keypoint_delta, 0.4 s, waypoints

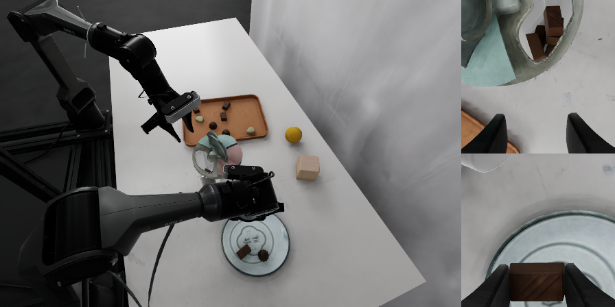R 36 587 228, -5 97 24, 100 5 1, 34. L -127 502 416, 32 92 -21, -73 10 -68, 38. Camera 681, 0 82 57, 100 0 0

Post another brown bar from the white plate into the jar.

R412428534554503515522499471 L503536627467503497485508489
